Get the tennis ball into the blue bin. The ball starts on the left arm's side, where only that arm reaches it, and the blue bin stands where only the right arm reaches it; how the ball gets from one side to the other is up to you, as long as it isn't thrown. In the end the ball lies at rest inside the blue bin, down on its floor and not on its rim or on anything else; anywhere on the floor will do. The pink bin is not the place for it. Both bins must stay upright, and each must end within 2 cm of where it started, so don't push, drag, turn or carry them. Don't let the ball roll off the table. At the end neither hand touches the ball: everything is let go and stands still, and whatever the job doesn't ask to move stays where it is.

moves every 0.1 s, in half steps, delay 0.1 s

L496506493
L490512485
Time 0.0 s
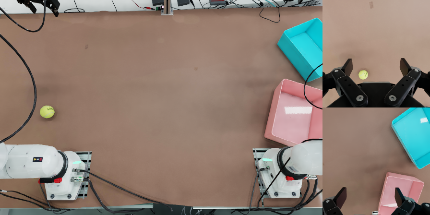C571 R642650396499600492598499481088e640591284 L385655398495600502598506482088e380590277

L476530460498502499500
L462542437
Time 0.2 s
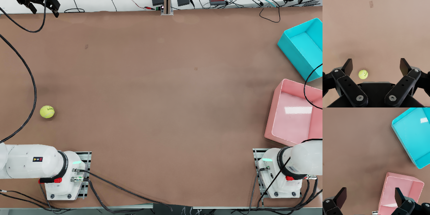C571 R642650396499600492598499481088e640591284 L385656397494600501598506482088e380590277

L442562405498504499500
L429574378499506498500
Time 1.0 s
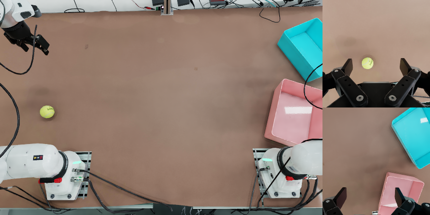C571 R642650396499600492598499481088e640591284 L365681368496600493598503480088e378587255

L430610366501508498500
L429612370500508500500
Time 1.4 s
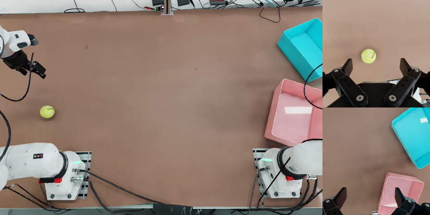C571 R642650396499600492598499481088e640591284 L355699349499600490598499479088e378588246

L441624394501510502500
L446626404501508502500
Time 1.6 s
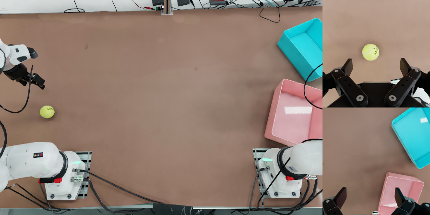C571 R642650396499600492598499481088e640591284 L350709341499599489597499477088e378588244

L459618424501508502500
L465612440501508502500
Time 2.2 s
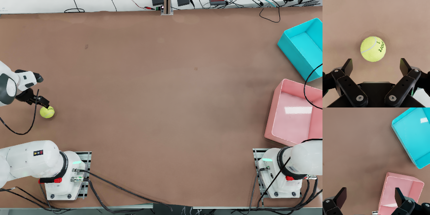C571 R642650396499600492598499481088e640591284 L345733328499600490597499476088e375587252

L485528496
L485512496
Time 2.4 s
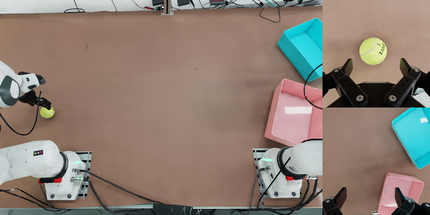C571 R642650396499600492598499481088e640591284 L344737328499599489597499476088e374587256

L487502496
L487498496
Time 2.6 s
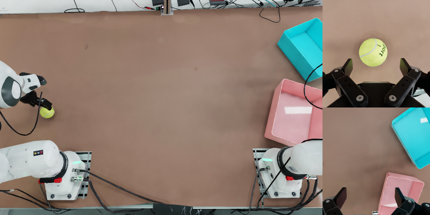C571 R642650396499600492598499481088e640591284 L344738328498599489597499475088e374587258

L486498498
L486498498
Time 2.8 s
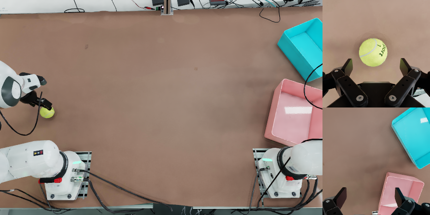C571 R642650396499600492598499481088e640591284 L344738328498599489597499475088e374587258

L488498497
L493498496
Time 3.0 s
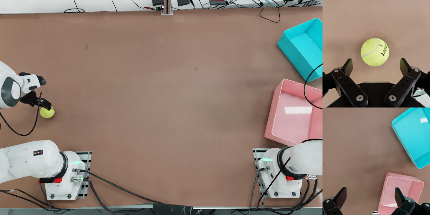C571 R642650396499600492598499481088e640591284 L343738328497599489597500474088e374587258

L497498497
hold
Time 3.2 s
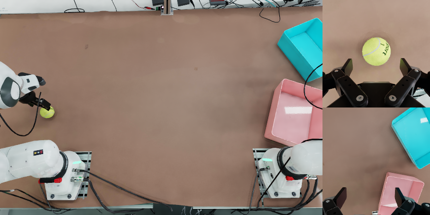C571 R642650396499600492598499481088e640591284 L342738328497599490597500474088e374587258

hold
hold
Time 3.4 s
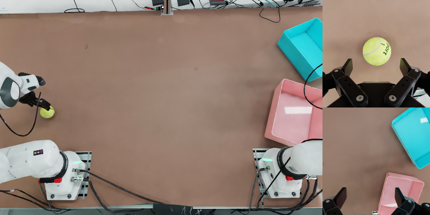C571 R642650396499600492598499481088e640591284 L342738328497599490597500474088e374587258

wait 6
L501508498
L501518498
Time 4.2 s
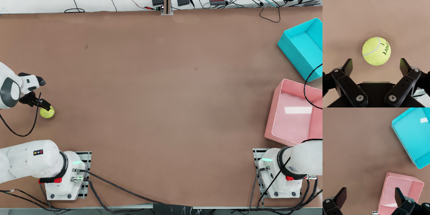C571 R642650396499600492598499481088e640591284 L342738328497599490596500474088e374587258

L499544496
L498568493
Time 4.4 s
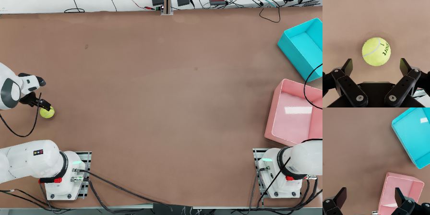C571 R642650396499600492598499481088e640591284 L343739328497600491596501474088e374587258

L496582493
L494590492494500498500
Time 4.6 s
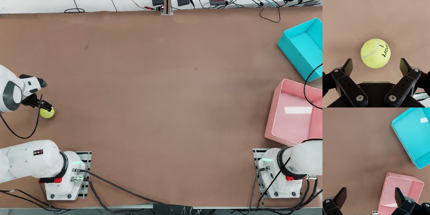C571 R642650396499600492598499481088e640591284 L343741327497600493596501474088e373587260

L491582493492500500500
L491570495492500500500
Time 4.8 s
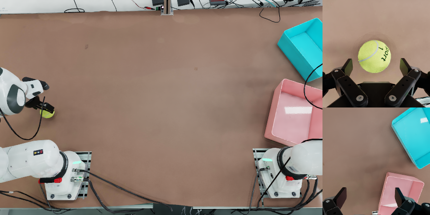C571 R642650396499600492598499481088e640591284 L343746326497600493596501473088e371588266

L490554499494498500500
L488540505
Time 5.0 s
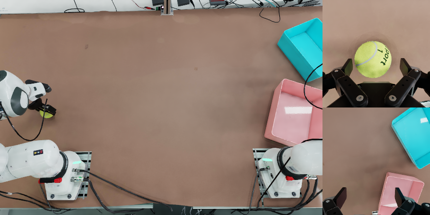C571 R642650396499600492598499481088e640591284 L343751325497600492596500473088e370589271

L487528509
L487520509
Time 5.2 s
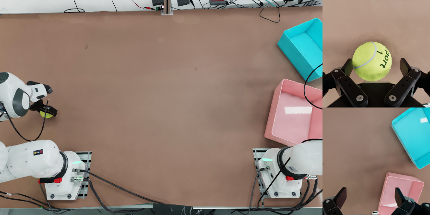C571 R642650396499600492598499481088e640591284 L344753325497600492596500473088e369590274

L489518509
L489516509
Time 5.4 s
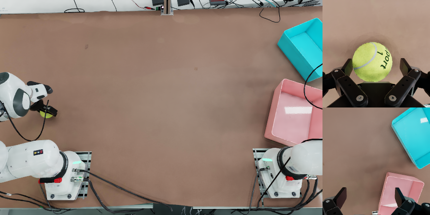C571 R642650396499600492598499481088e640591284 L343753325497600492596500473088e369590275

L489516509
L489516509
L490516507
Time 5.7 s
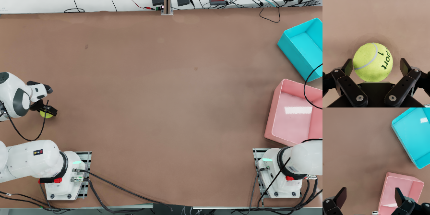C571 R642650396499600492598499481088e640591284 L343753325497600492596501473088e369590275

L493516502
L498512501
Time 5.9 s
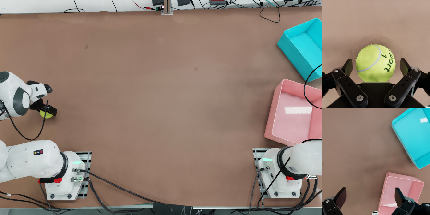C571 R642650396499600492598499481088e640591284 L342754326497600491596501473088e369590277

L502506501
hold
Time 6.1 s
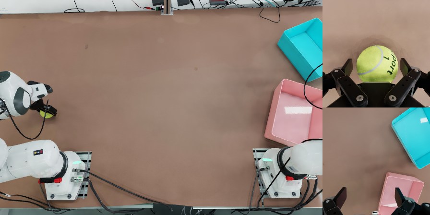C571 R642650396499600492598499481088e640591284 L341755326497599490596500473088e368591279

L506496502
L506494502
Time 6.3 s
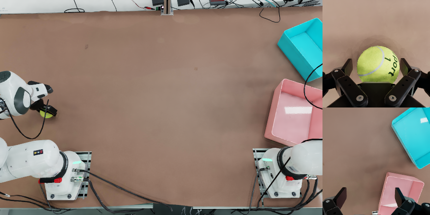C571 R642650396499600492598499481088e640591284 L341756326497599489596500473088e368591280

L506494502
L506494500
L506494500
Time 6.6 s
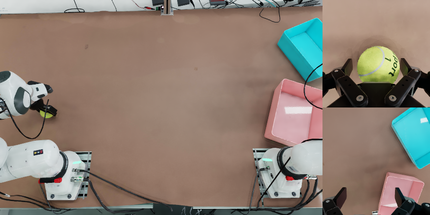C571 R642650396499600492598499481088e640591284 L341756326497599489596500474088e368591280

L506494500
L506494500
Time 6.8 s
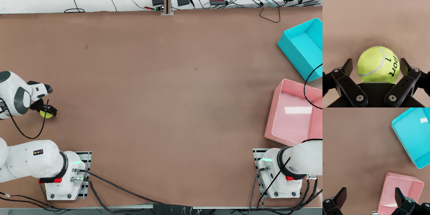C571 R642650396499600492598499481088e640591284 L341756326497599489597500474088e368591280

L506494500
L504494499
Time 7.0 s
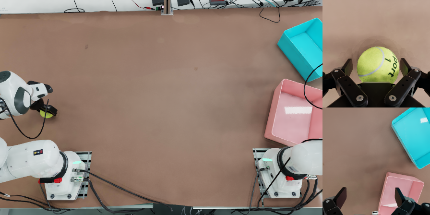C571 R642650396499600492598499481088e640591284 L341756326497599489597500474088e368591280

L505494497
L505496495
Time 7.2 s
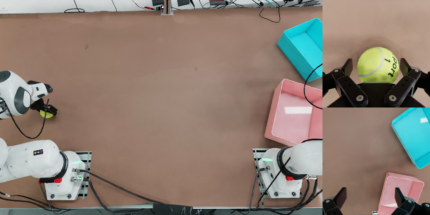C571 R642650396499600492598499481088e640591284 L341755327497599490597500474088e368591280

R496502499 L506498493498500499460
R492504498499502502500 L504498495498500499460
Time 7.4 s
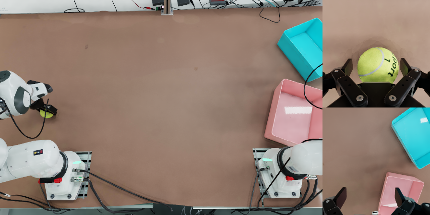C571 R642650396499600492598499481088e640591284 L342755327497599490597500474088e368591279

R482508497498504506500 L503498497498502499460
R472512496495506509500 L501498496498502499460
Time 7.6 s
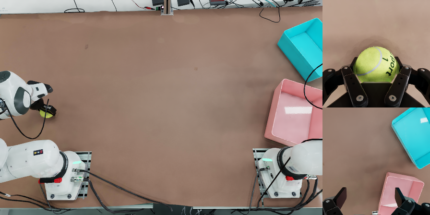C571 R642650396499600492598500481088e640591284 L342755326497599490597500474069e368591279

R454520493494510513500 L501488498498502499460
R442524492491514516500 L500478500500500500460
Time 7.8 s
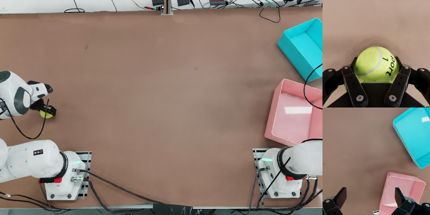C571 R640650396497600491598501480088e640591285 L342755326497599490597500474068e368591279

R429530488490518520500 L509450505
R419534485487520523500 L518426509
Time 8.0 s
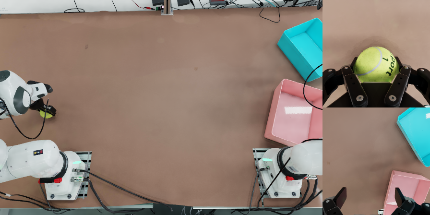C571 R636652396493599490597505477088e640591285 L342754326497599489597500474068e369590277

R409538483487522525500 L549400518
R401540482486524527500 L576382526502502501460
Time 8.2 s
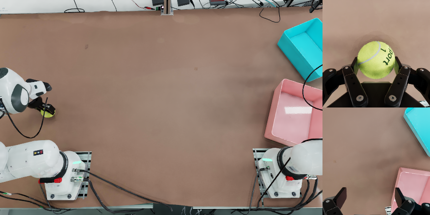C571 R631655395486598487596510473088e640592286 L343749327497599489597500474065e371589271

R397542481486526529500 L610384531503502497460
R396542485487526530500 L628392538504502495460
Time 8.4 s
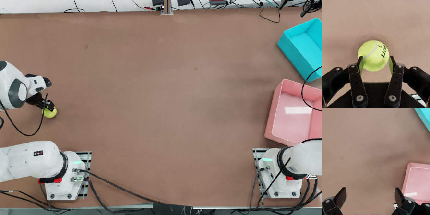C571 R622659393477596483592516466088e640592287 L352738329498599488597499474041e375587258

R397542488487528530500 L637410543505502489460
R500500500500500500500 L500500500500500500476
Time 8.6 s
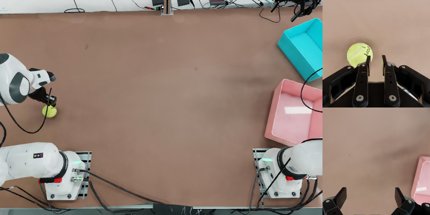C571 R616661393470594482590521461088e639592287 L360732331500599489596498473017e377587251

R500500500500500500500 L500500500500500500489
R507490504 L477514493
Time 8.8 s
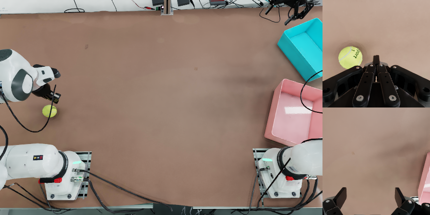C571 R615663392469593481589522459088e639592287 L365729331501599490597496474000e377588246

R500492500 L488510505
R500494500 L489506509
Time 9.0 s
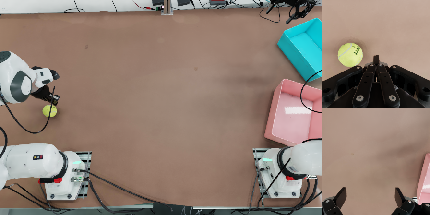C571 R615663392469593481589522459088e639592287 L365730331501599490597496475000e377588246

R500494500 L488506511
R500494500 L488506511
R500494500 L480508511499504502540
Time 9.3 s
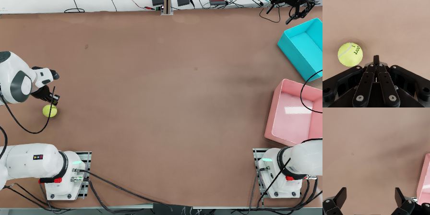C571 R615663392469593481589522459088e639592287 L365730331501599490597496475000e377588246

R500494500 L473508509499504504540
R500494500 L448514508499504504540
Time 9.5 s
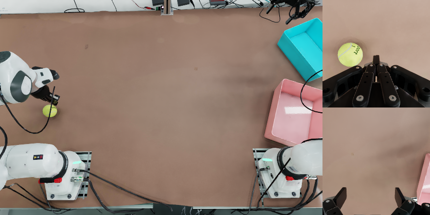C571 R615663392469593481589522460088e639592287 L365730331501599490597496475008e377588246

R499494498 L424520505500504506540
R499496498 L403526504500504508540
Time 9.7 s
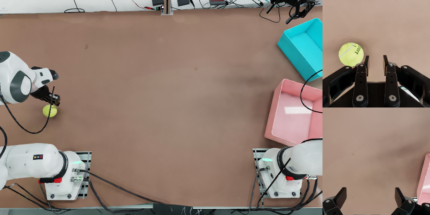C571 R615662393469593482589522460088e639592287 L363730331501599490597497475035e377588247

L396532502498504508540
L408534503496506507533
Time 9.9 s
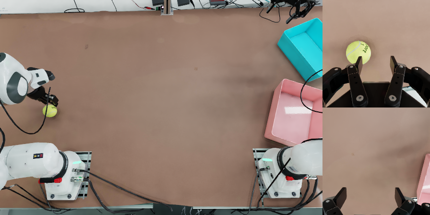C571 R615662393469593482589522460088e639592287 L356731330499600491597498475069e377588249

L418534504496506507519
L437530509496506505506
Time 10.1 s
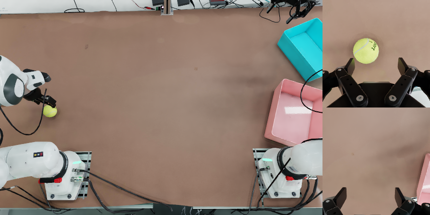C571 R615662392469593481589522460088e639592287 L352733329499600491597499475085e376587250

L451528511496506505500
L461520512497506503500
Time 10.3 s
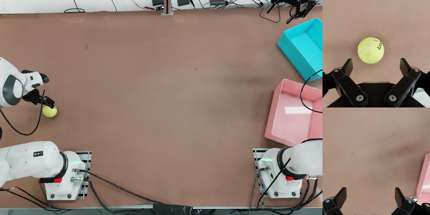C571 R615662392469593481589522460088e639592287 L349735329498600490597499475088e376587253

L468514512497506503500
L470510510497506503500
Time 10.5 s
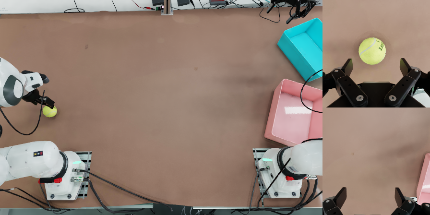C571 R615662392469593481589522460088e639592287 L348736329498599490597499475088e375587255

L470508510499506504500
L471508508499506504500
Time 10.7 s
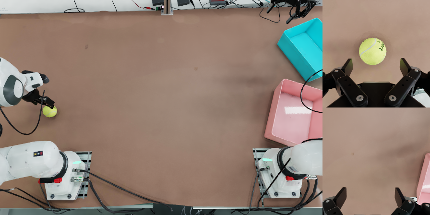C571 R615662392469593481589522460088e639592287 L348736329498599490597499475088e375587255

L471508508499506504500
L475508507
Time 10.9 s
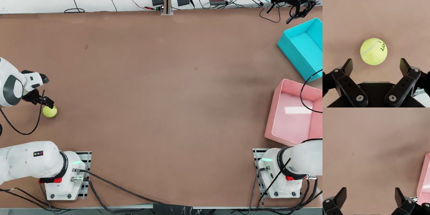C571 R615662392469593481589522460088e639592287 L347736330497599490597500474088e375587256

L484506506
L493504504
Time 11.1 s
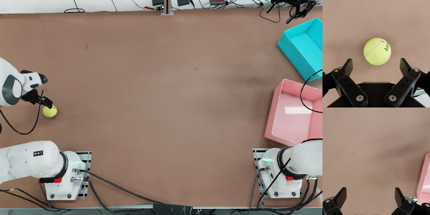C571 R615662392468593481589522460088e639592287 L345736330497599490596501473088e374587257

hold
hold
